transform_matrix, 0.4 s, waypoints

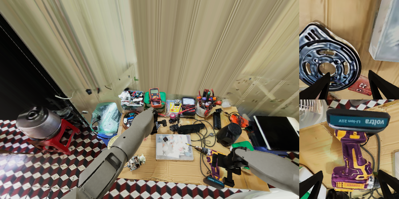R 326 -324 108, 1 0 -100, 33 94 0, 90. L 586 65 32, 0 1 -100, -100 -9 0, 61. Base. Camera 159 63 936, 62 1 -79, 0 -100 -2
right matrix: -0.943 0.333 0.007 0.326 0.333 0.943 0.002 -0.324 -0.006 0.004 -1.000 0.108; gripper: 0.090
left matrix: 0.094 -0.996 0.001 0.586 -0.996 -0.094 0.009 0.065 -0.009 -0.001 -1.000 0.032; gripper: 0.061
base: 0.000 0.000 0.000

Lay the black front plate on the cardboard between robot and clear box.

right matrix: -0.943 0.333 0.008 0.326 0.333 0.943 0.002 -0.324 -0.006 0.005 -1.000 0.108
left matrix: 0.095 -0.996 -0.003 0.585 -0.995 -0.095 0.011 0.065 -0.011 0.002 -1.000 0.017; gripper: 0.062
